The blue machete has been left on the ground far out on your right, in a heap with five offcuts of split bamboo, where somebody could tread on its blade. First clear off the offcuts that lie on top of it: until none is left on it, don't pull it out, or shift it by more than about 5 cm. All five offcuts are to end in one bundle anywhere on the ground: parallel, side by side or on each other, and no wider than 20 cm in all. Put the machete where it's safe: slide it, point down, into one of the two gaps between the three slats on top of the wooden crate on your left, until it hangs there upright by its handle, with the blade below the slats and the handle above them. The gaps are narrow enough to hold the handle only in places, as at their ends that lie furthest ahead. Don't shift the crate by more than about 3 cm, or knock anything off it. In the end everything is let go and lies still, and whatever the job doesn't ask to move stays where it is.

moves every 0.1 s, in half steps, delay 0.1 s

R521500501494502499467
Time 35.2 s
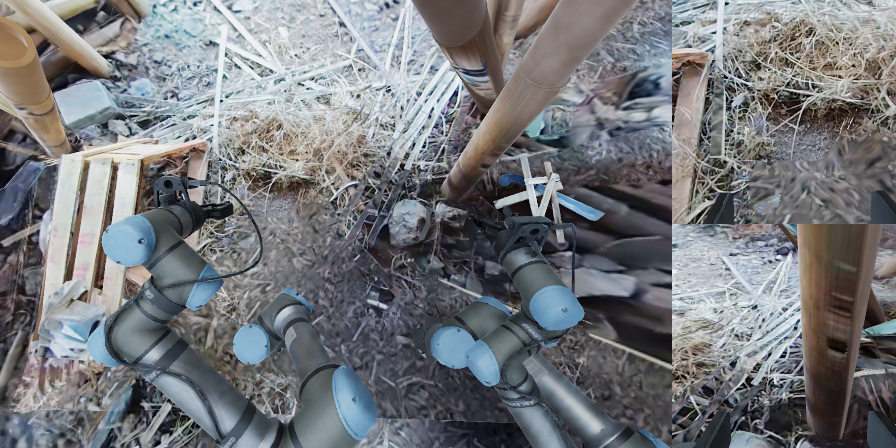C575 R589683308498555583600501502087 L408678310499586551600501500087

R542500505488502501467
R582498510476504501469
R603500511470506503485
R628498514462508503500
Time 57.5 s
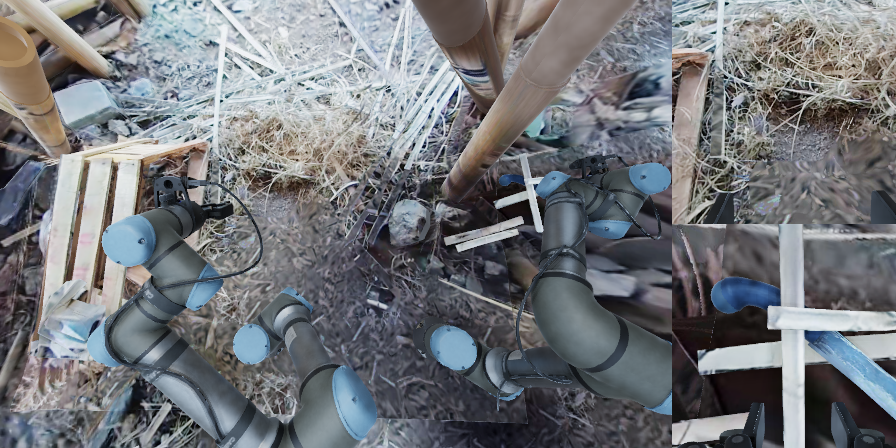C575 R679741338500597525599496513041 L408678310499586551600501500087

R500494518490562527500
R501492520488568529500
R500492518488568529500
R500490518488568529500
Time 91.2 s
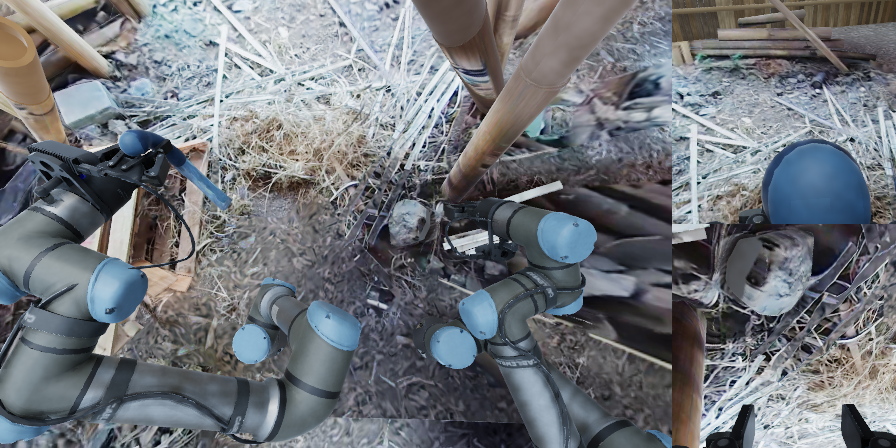C575 R576687309483590539401485492059 L401619323524542587596500473033

R644560518459542483500 L349462504502482500490
R643558523464542486500 L347466504501482498490
R643560531471542490500 L344474507502484500490
R640558536476542493500 L344480509502484500490
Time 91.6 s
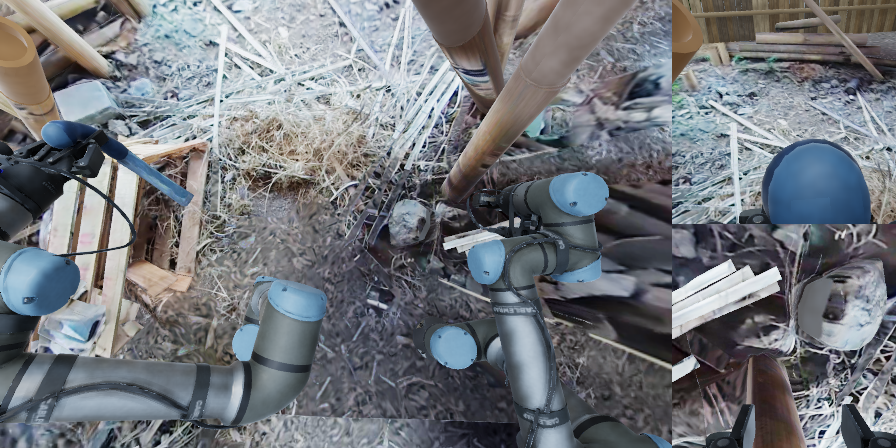C575 R602698313499598519402495521059 L374612323514542590599500484033

R627554536485538497500 L345490515502486500490
R615548537489534498500 L345494515501486498490
R617550545496534501500 L346500519501488498490
R627554551500538500500 L345502521502490500490
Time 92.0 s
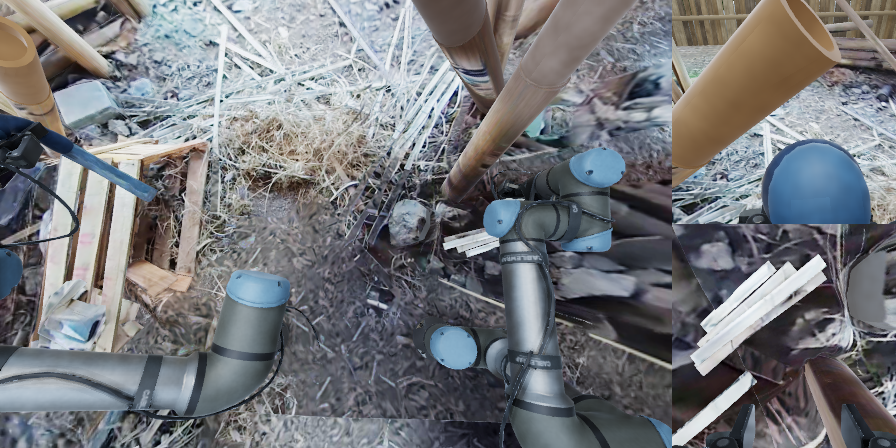C575 R624707320504599511410499543059 L346610326507540591600499493033

R634558555502540501500 L347504531500492500490
R632558556502540501500 L348502537500492500490
R632558558502540501500 L366502541
R632558558504540499500 L380504542
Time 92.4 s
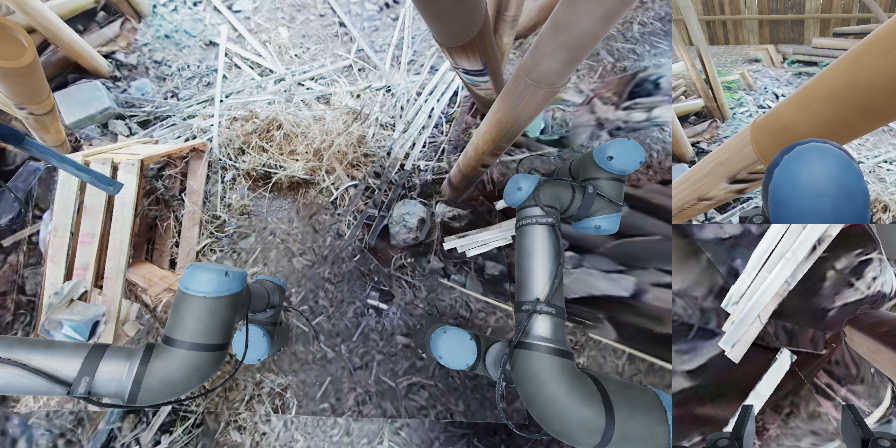C575 R648718330506599511423498564059 L319611332502540592600499498033

R632558556504540499500 L417504533
R632558556502540501500 L442504524
R634558555502540501500 L476502510
R632558556502540501500 L487502505
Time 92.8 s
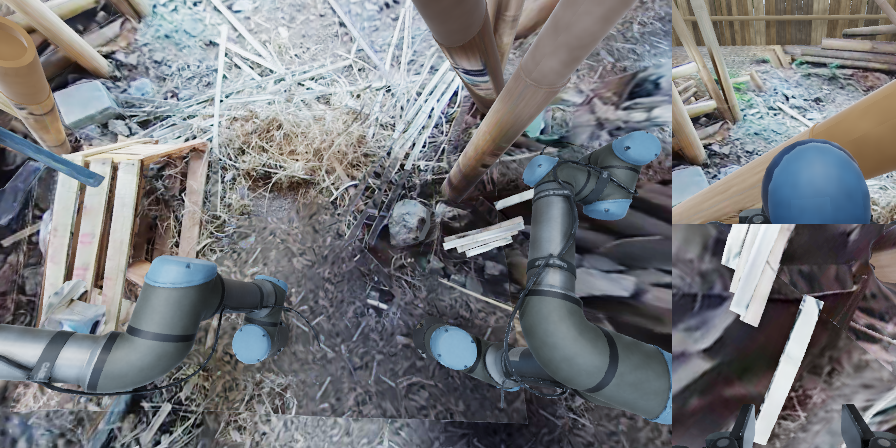C575 R672728341509599511442496581059 L308611337503540592600499498033

R623554552502536501500
R614550548502534501500
R604548544502532501500
R600546543502532500500
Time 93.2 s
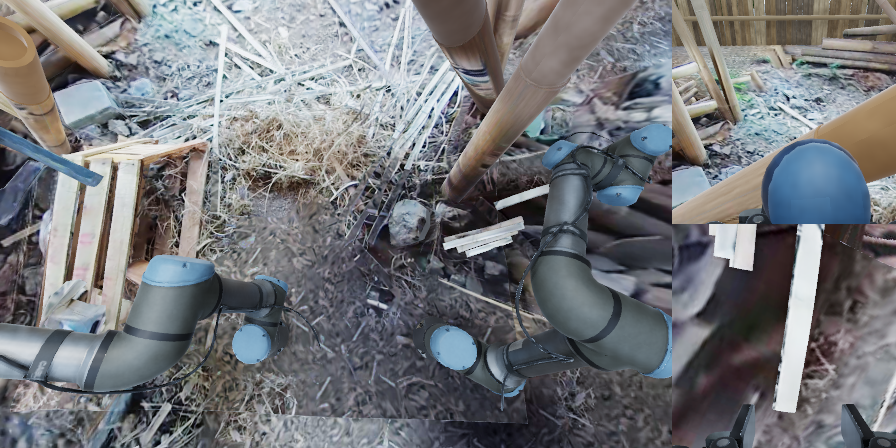C575 R693737349510599511461494592059 L308611337503540592600499498033

R577536531502524500500
R554526520500516500500
R522512507500506502500
R511506504
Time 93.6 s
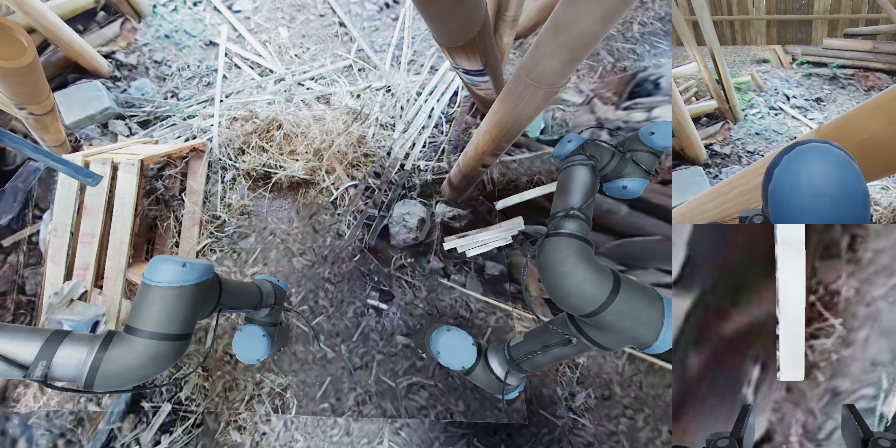C575 R704742354512599510472493596059 L307611337503540592600499498033

hold
hold
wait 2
L498520499502502501490
L496540499502506501490
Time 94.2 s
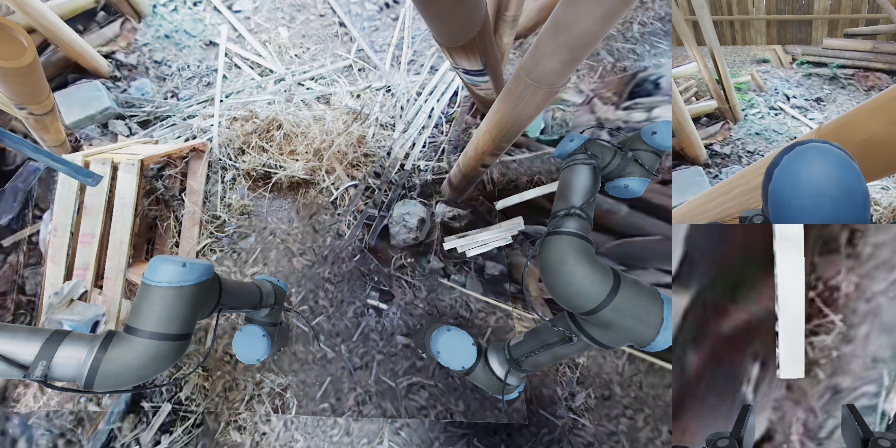C575 R704742354511599511472493596059 L307612337503540592600499497033

L496556499502506501490
L500552500
L500558498
L504556499
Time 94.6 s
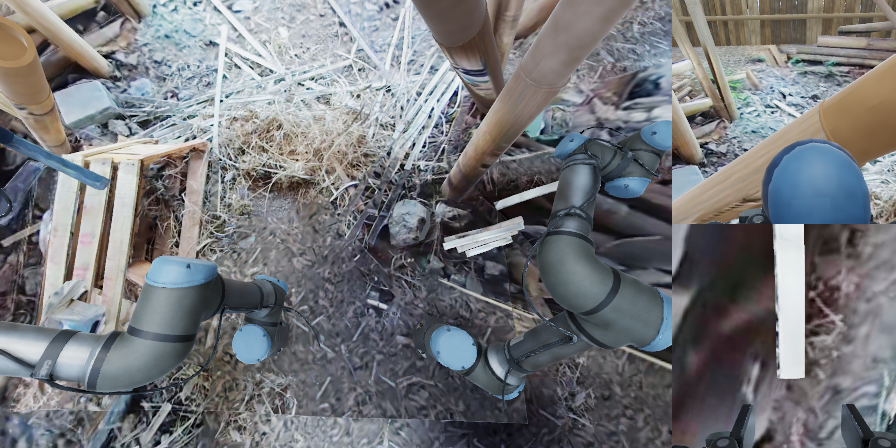C575 R704742354511599511472493596059 L306622337505539592600500495033

L502572500
L502586500
L502604500
L504610499
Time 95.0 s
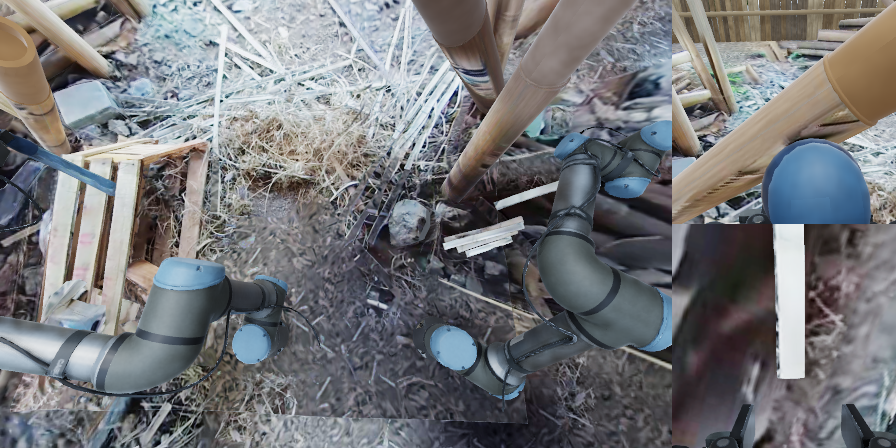C575 R704742354511599511472493596059 L306638337505539592600500495033

L505616503
L503616505
L503610514
L503606520
